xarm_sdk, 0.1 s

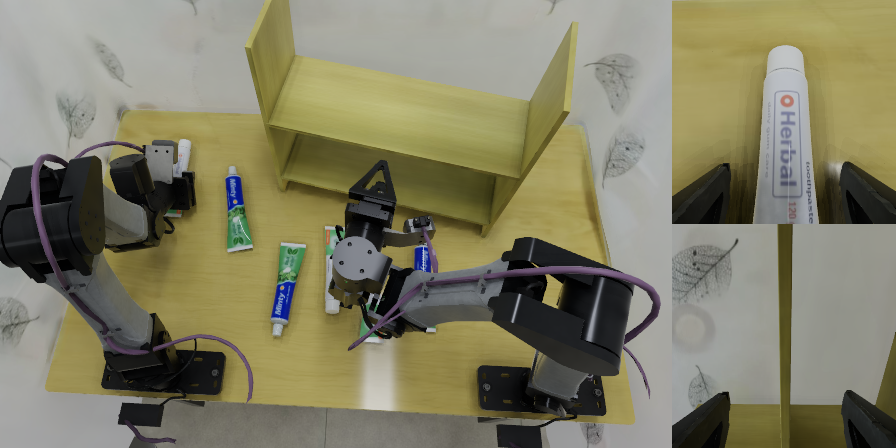R 275 -34 230, 98 -22 1, 1 -1 -100, 58. L 383 368 21, 79 1 -61, 0 -100 -1, 57. Camera -102 2 893, 41 4 -91, 5 -100 -2
right.set_servo_cartesian([274.8, -34.3, 230.1, -89.6, -0.4, -102.6])
right.set_gripper_position(554)
left.set_servo_cartesian([383.4, 367.9, 21.1, -179.2, -52.1, -0.6])
left.set_gripper_position(542)

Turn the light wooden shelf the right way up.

right.set_servo_cartesian([274.9, -34.0, 230.3, -89.6, -0.4, -102.5])
right.set_gripper_position(557)
left.set_servo_cartesian([375.4, 365.7, 12.0, -180.1, -50.1, 0.2])
left.set_gripper_position(549)
